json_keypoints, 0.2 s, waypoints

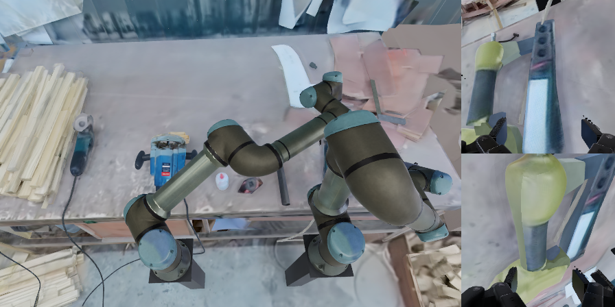R 355 -537 102, 68 22 -70, 20 86 47, 68. L 462 -403 90, -46 -14 -88, 25 93 -27, 88. Camera -188 49 1080, 53 1 -85, -3 -100 -3
{"right": {"points": [273.9, -564.1, 186.2, 346.7, -575.1, 81.7, 364.1, -499.5, 122.7]}, "left": {"points": [516.6, -386.7, 195.8, 474.9, -353.1, 75.7, 448.3, -453.1, 105.1]}}

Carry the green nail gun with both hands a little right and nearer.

{"right": {"points": [273.9, -564.1, 186.4, 346.7, -575.1, 81.9, 364.1, -499.6, 122.9]}, "left": {"points": [515.0, -387.9, 193.8, 473.1, -354.3, 73.9, 446.6, -453.7, 102.9]}}
